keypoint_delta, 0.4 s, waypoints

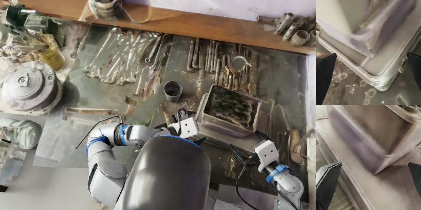R 274 633 187, -40 35 85, 84 -23 49, 80. L 135 640 235, 84 38 40, 32 24 -91, 81. Camera 740, 0 90 44, 100 0 0

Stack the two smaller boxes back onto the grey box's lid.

R541487486477501471469499499 L469481516500495456529493473
